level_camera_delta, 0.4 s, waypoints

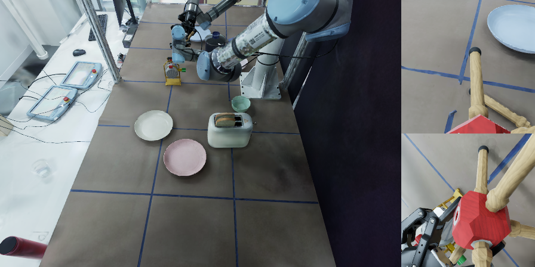R -84 811 1367, -16 59 -80, 67 66 35, 15. L -131 869 1344, -3 74 67, 99 -7 12, 65. Camera 1008, 1 82 57, 100 -1 0

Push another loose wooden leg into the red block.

R500500500501500500525 L500499500500500500459
